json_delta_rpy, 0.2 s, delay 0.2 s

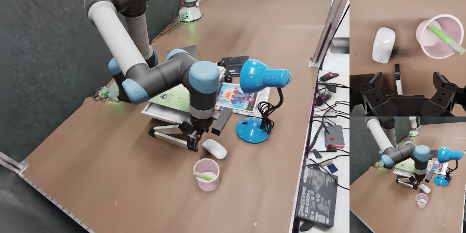R 581 -253 156, -14 -4 -99, -6 -100 5, 85. Camera 796 -599 729, -45 52 -72, 86 47 -20

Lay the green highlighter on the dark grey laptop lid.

{"arm": {"position": {"x": 0.4, "y": 0.0, "z": -0.3}}}
